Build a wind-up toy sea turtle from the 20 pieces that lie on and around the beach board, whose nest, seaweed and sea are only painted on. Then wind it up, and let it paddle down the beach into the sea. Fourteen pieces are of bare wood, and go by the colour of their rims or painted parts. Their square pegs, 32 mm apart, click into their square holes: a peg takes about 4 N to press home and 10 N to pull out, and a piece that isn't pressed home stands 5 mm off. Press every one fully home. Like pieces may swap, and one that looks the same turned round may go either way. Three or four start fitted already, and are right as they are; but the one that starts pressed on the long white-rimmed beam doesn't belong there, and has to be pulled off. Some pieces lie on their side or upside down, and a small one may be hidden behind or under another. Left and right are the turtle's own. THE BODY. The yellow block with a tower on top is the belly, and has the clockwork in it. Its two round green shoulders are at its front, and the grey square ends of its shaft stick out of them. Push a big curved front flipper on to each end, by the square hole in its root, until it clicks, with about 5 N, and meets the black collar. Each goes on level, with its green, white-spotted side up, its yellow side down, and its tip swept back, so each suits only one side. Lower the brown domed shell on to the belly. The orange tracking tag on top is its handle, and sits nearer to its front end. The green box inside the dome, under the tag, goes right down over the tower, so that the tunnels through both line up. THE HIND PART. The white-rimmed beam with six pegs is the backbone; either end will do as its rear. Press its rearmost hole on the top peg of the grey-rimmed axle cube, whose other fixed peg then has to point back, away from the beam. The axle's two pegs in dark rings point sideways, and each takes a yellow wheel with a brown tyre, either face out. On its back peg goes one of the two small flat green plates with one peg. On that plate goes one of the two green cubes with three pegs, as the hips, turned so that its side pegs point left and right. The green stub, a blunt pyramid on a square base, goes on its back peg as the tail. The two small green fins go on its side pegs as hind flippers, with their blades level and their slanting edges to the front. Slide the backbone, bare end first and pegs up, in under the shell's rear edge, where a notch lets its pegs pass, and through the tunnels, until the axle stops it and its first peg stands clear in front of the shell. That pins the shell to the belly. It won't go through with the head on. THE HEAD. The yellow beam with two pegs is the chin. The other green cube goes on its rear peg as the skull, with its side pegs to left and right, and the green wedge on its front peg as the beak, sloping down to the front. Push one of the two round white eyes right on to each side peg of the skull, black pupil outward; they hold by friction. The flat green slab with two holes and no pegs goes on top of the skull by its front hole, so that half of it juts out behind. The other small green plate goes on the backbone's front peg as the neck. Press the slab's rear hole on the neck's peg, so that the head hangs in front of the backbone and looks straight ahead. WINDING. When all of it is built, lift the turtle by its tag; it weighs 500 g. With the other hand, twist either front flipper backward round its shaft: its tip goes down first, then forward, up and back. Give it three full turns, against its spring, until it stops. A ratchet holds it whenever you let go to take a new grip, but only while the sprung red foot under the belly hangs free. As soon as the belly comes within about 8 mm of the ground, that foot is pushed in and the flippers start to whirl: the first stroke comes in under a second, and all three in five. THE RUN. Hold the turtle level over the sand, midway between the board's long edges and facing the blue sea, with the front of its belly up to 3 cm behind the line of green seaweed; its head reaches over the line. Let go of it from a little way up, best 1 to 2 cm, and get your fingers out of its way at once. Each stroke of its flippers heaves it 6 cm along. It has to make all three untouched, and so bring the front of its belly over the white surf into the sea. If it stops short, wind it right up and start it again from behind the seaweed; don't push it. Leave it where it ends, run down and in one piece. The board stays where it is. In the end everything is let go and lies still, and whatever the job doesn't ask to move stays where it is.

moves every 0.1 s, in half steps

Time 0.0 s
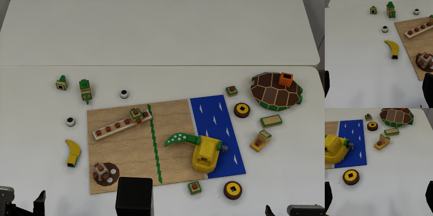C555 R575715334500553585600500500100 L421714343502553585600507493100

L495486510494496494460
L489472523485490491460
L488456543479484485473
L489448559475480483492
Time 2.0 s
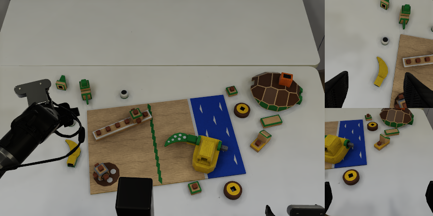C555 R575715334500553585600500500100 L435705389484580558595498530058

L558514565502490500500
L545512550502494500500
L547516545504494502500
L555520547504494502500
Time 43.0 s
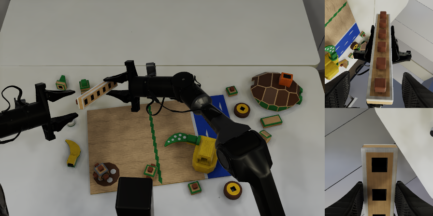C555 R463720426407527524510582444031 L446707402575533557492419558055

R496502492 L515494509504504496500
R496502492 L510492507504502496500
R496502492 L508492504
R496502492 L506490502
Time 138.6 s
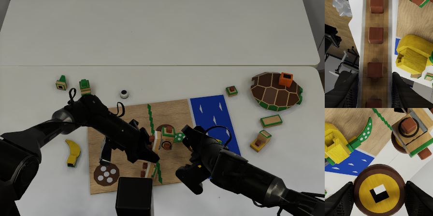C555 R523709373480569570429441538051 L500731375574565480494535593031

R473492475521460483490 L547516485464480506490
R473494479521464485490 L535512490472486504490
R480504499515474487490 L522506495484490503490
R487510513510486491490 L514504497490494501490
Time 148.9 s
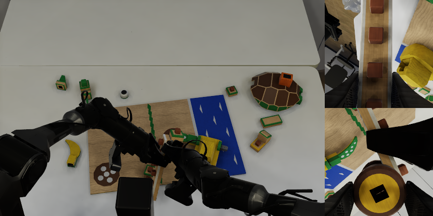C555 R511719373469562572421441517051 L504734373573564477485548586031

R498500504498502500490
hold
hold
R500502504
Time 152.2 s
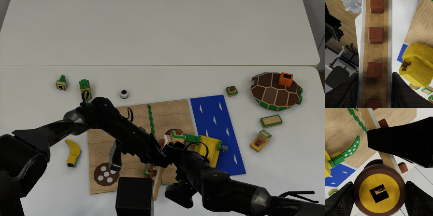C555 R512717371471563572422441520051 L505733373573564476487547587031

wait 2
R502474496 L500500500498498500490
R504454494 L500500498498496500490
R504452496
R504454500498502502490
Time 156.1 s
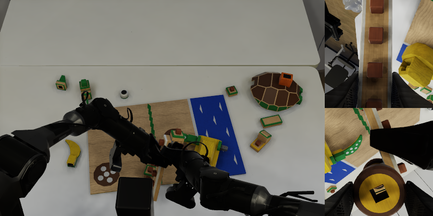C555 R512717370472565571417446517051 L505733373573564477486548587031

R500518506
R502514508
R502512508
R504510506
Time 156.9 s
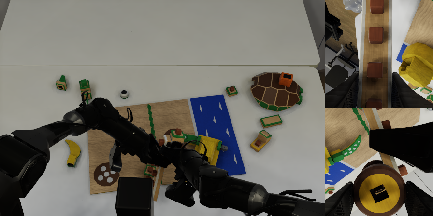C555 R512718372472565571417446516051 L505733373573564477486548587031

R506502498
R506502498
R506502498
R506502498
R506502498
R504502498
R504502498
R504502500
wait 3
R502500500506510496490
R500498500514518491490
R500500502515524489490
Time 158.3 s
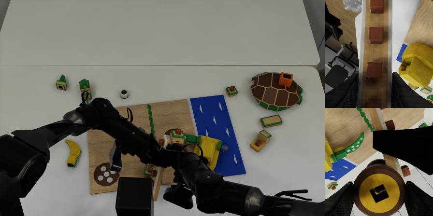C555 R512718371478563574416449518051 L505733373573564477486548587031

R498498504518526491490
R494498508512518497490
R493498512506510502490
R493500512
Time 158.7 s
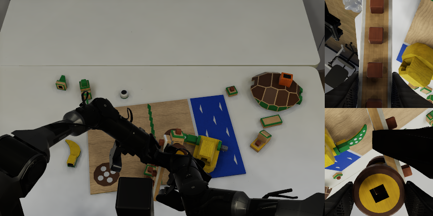C555 R512719371486559579416451521051 L505733373573564477486548587031

R495500512
R495502512
R493502512
R493502512
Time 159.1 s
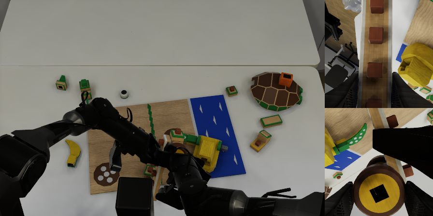C555 R512719372486559580416451522051 L505733373573564477485548586031

R495502512
R503500512
R511496511498500502490
R517496511 L502500496
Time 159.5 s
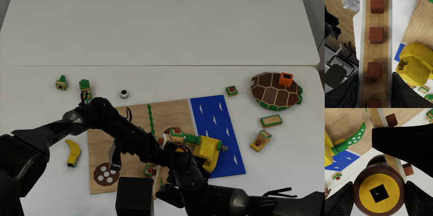C555 R512719374485559580416450521051 L505733374573564478484548586031

R519496511 L502500494
R517502511492494504490 L502500494
R515502513488488507490 L500500496
R511502509486484509490 L500500496
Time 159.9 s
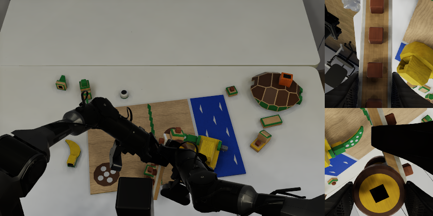C555 R512719375478561576416448518051 L505733374574564478485548586031

R506502504484482509490 L498502496
R504506498490490505490 L498502494
R504510494494496498490 L498502494
R502512492 L498502496
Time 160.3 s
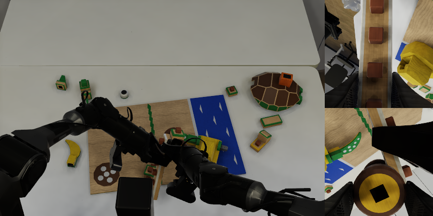C555 R512719375472564571416447514051 L505733373574564477485548587031

R502512492 L498502496
R504510494 L498502496
R504510496
R504510498
R502506498
R498500498498502502490
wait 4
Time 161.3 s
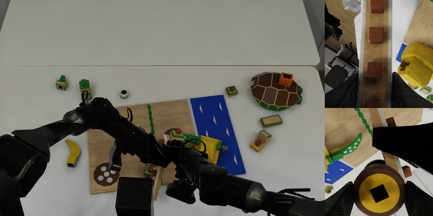C555 R512719374472564571416448514051 L505733373573564477485548587031

R500506508498504502490 L501494490500504498490
R501508518 L505488480500506496490
R501512524500504500490 L507488476500508496490
R506514530500506498490 L508486471498510496490
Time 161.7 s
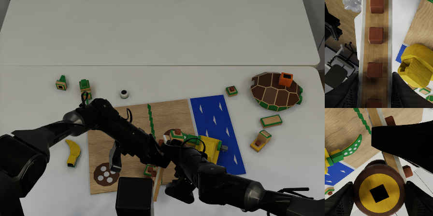C555 R512720375472565571417447516051 L505734373573564477485548586031

R507508524498504498490 L508484471500510496490
R507502516496500498490 L509484473500510496490
R513510513502504494490 L508484469500512496490
R519520511505510490490 L510484467498512496490
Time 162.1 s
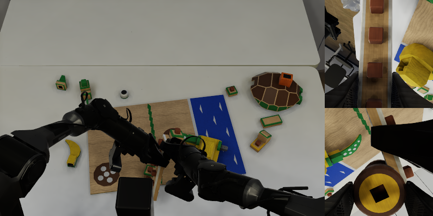C555 R512720376472565571417447516051 L505734373573564478484548586031

R512510507504508496490 L507490478500510498490
R506500506502502498490 L505496486500508498490
R502496504498500500490 L504498492500506498490
R500494504498498502490 L504500494500504500490
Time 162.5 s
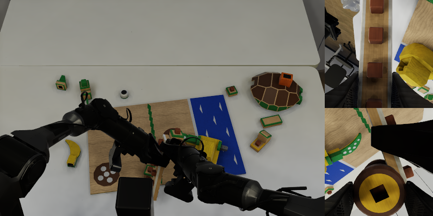C555 R512720376473564571417447516051 L505734373573564478484548587032

R498494500 L502502498
R496492496500498504490 L500502502500500502490
R496492492 L498504506
R496492494 L498504506
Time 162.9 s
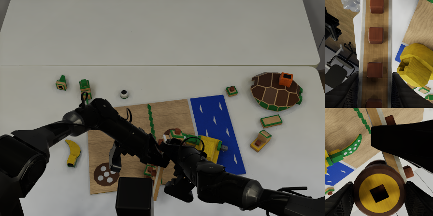C555 R512720375473565571417447516051 L505734373573564477485548587032

R498492496 L498504506
R502496500 L500500504
R504500502500500500490 L500496502500500500490
L500498502
L500498504
L500498504
L500498504
L500498504
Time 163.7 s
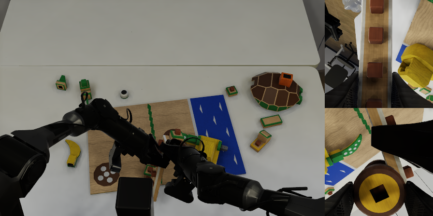C555 R512720375473565571417447516051 L505734373573564477485548586032

L500498504
L500498504
L500498504
hold
hold
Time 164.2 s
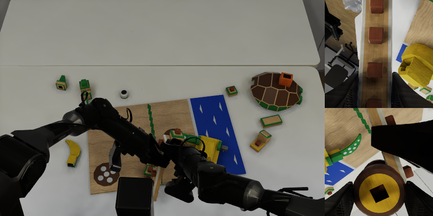C555 R512720375472565571417447516051 L505733373573564477485548586032

hold
hold
R500502500500500498525
R500502500500500498525
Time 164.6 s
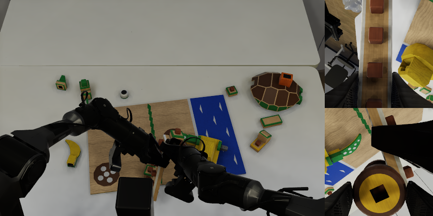C555 R512720375472565571417447516063 L505733373573564477485548586032

R500502500500500500521
hold
hold
hold
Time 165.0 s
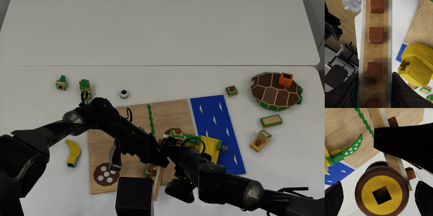C555 R512720375473565571417447516075 L505733373573564477485548586032

hold
R500486496
R504474492
R511460483502502500500
R515448477
R541458490502510500500 L490500497508508500490
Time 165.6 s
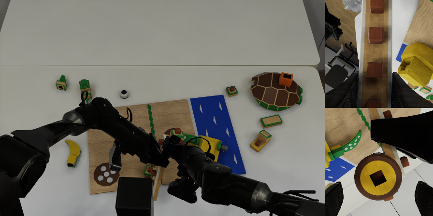C555 R514715373473564572417446517075 L505733373573564477485548587032

R564472504500518500500 L480498495514516499490
R563484511500518500500 L479496491514516499490
R569494518500520500500 L475492489518520497490
R576496526502522502500 L473490489520522497490
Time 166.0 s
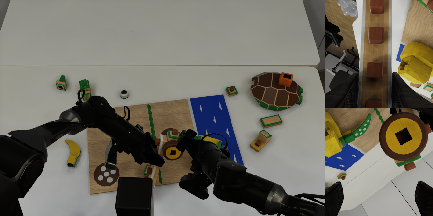C555 R525711375480563575420445525075 L502733373572566477493540591032

R580496530504524504500 L469490488522524497490
R582498525506524504500 L469492486522526497490
R581498521506524504500 L467494488522526497490
R585498519506524504500 L469494488522526497490
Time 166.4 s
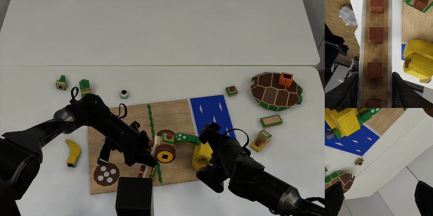C555 R539712379490562578426443536075 L497732373570567476506528596032

R559496513504516504500 L477494487516520497490
R557498509504516504500 L477494485516520497490
R566500506504518504500 L473494485518520497490
R580502506504524504500 L469494486520524497490
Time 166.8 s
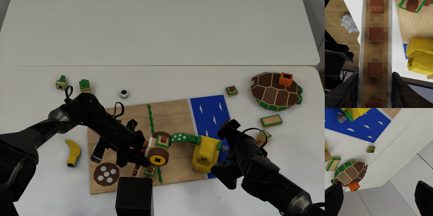C555 R551712380498560580432441544075 L494731373569569476516519597032

R558500503504516502500 L475496487516520499490
R558500499506518502500 L477496487516520499490
R566502496506520502500 L477496487516522499490
R582502493506524502500 L475496485520524497490
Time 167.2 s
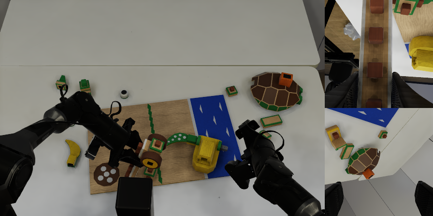C555 R562713380508559581439439550075 L490731372566570475526509596032

R558500497504518500500 L481498487514520497490
R558502491504518500500 L485500487514520497490
R565504486504520502500 L487502487516522497490
R581506481506526502500 L487504487520524497490
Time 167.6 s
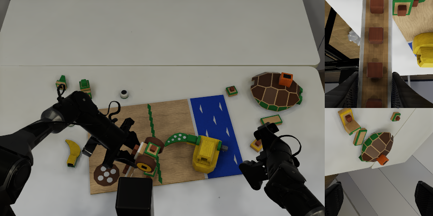C555 R574714378518557580447437557075 L488731372565572475537500593032

R555504487504518500500 L489502489516520497490
R553504481504518500500 L489504489516520497490
R563506474506522502500 L489506491518524497490
R571508472506524502500 L489506489520526497490
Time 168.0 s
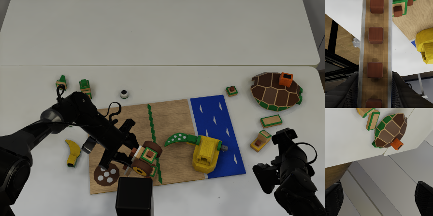C555 R585715374528556578455436562075 L487732371563573475547490588032

R559508475506522500500 L489508489526532497490
R545504479504516500500 L489508489528536496490
R525500489504510500500 L487510491532540496490
R510498495 L487510491534540496490
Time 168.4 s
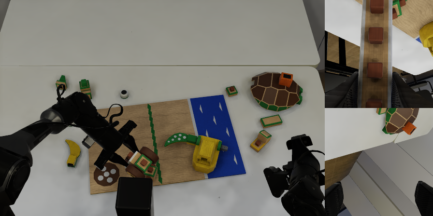C555 R592717370535554576462434565075 L485733371560576474562477575032

L487510491534542494490
L490510493534542494490
R500498502 L490510493534542494490
R500498502498500498500 L490510493532542496490
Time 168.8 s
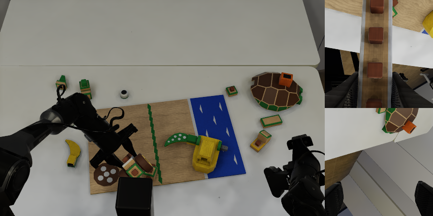C555 R592716370536554576462434565075 L483735371557578474575463554032

L488510493532542496490
L488510493532542494490
L488510493532544494490
R500496500 L488510493532544494490
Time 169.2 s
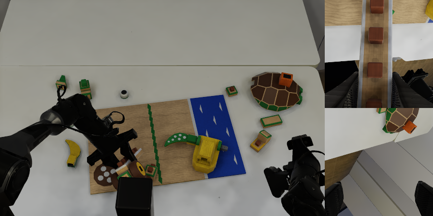C555 R592716370536554576462434565075 L481736371554580474584454529031

R500496500 L488510495532544494490
R500496502 L488510493530544496490
R500496502 L488510493530544496490
R500496502 L488510493530546494490
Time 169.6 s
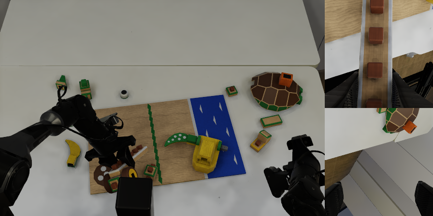C555 R592716370536554576462434565075 L479738370550583474586449501031

L488510495528546494490
R500496502 L488508495528546494490
R500496502 L488508495528546494490
L488510495528546496490
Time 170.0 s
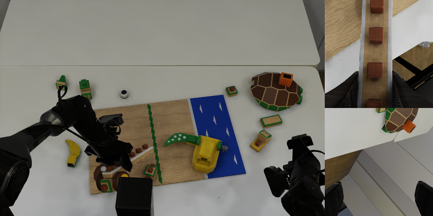C555 R592716371536554576462434565075 L477739370546585474581448472031

L492506492518532497490
L494504494510518499490
L498502494504508500490
L500502494
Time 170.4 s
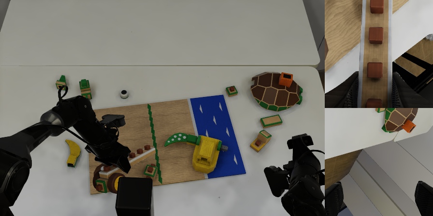C555 R592716371536554576462434565075 L477740370545586475577449462031

L500500494
L500500494
L500500494
L500500494
L500500494
L500502494
L500500494
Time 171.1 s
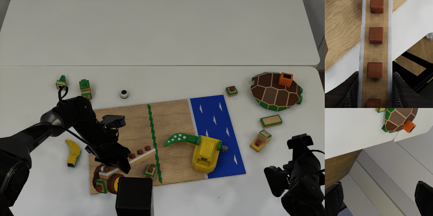C555 R592716371536554576462434565075 L477740370544586474577449461031

hold
hold
hold
L496504498508514498490
L492506498516528497490
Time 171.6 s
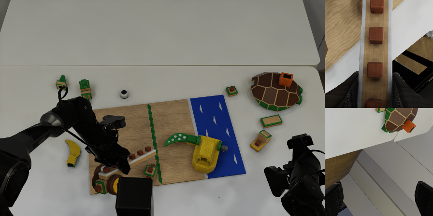C555 R592716371536554576462434565075 L476740369544586474574449457031

L488508501522540495490
L488508503524544495490
L488508503524544495490
L488508503524544495490
